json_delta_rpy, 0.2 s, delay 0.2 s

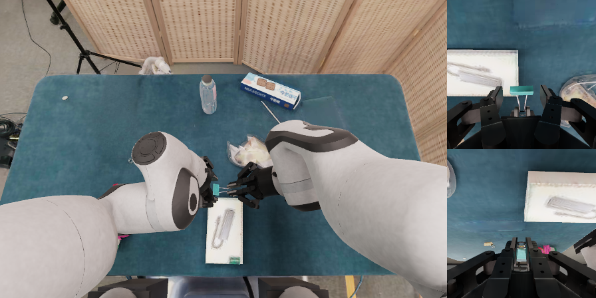R 330 -76 111, 0 74 -67, -100 0 0, 11. L 329 -17 120, 0 -31 -95, 100 0 0, 50. Camera 151 -47 873, 37 0 -93, -1 -100 0

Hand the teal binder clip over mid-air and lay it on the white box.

{"right": {"position": {"x": -3.8, "y": 0.3, "z": 0.2}, "rotation": {"roll": -0.4, "pitch": -0.1, "yaw": 1.4}, "grip": 0.01}, "left": {"position": {"x": 1.4, "y": 19.8, "z": 6.5}}}
